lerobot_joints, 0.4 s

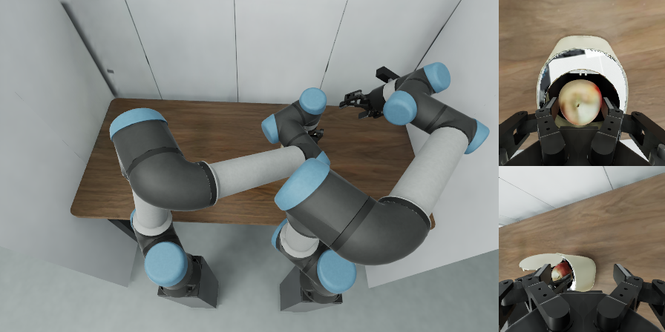R joints -220 -95 103 -94 -57 -34, 507 -325 270, 31 45 -84, -4 -87 -48, 85. L joints -238 -75 98 -123 -80 133, 473 -172 145, 24 -5 -97, 18 98 -1, 59. Camera -151 9 1010, 50 1 -87, 4 -100 1
{"right_j1.pos": -220.1, "right_j2.pos": -95.5, "right_j3.pos": 102.5, "right_j4.pos": -93.5, "right_j5.pos": -56.8, "right_j6.pos": -34.4, "right_grip.pos": 100, "left_j1.pos": -238.1, "left_j2.pos": -75.4, "left_j3.pos": 98.3, "left_j4.pos": -122.8, "left_j5.pos": -79.9, "left_j6.pos": 133.1, "left_grip.pos": 70}

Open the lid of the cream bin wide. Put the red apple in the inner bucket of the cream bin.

{"right_j1.pos": -220.1, "right_j2.pos": -95.5, "right_j3.pos": 102.5, "right_j4.pos": -93.5, "right_j5.pos": -56.8, "right_j6.pos": -34.4, "right_grip.pos": 100, "left_j1.pos": -237.8, "left_j2.pos": -74.9, "left_j3.pos": 98.5, "left_j4.pos": -123.0, "left_j5.pos": -80.1, "left_j6.pos": 133.6, "left_grip.pos": 88}
